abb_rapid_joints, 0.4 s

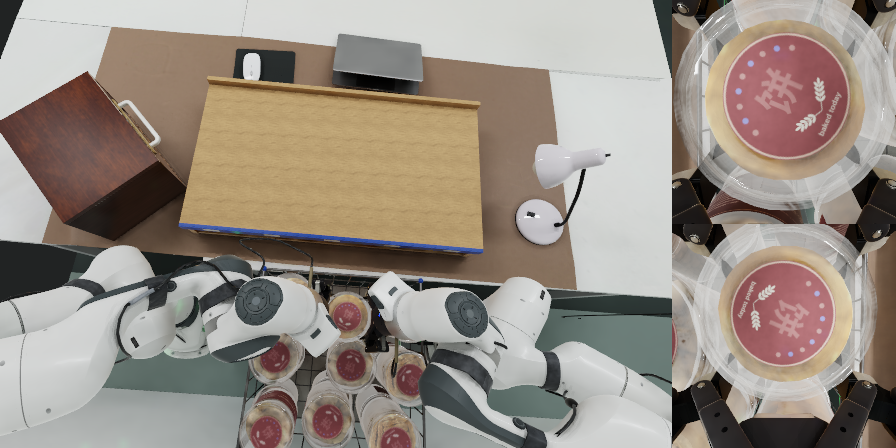R joints 58 -73 32 -175 45 120 -32, 0 -97 152, -6 36 -93, 100 0 -7, 86. L joints -59 -39 -36 -157 -37 138 27, 2 -19 154, -3 -33 -94, -100 0 3, 87. Camera 2 -1 970, 27 -2 -96, 8 -100 4
T_ROB_R: MoveAbsJ [57.7,-72.7,31.6,-174.6,44.7,120.3,-32.3], vmax, fine, tool0;
T_ROB_R: g_MoveTo 86.3;
T_ROB_L: MoveAbsJ [-59.0,-38.9,-35.7,-156.9,-36.7,138.5,26.5], vmax, fine, tool0;
T_ROB_L: g_MoveTo 87.2;

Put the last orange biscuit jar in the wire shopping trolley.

T_ROB_R: MoveAbsJ [45.9,-90.0,33.4,-172.4,47.2,101.8,-39.4], vmax, fine, tool0;
T_ROB_R: g_MoveTo 87.8;
T_ROB_L: MoveAbsJ [-60.4,-48.5,-32.8,-158.7,-36.3,133.3,26.2], vmax, fine, tool0;
T_ROB_L: g_MoveTo 87.8;
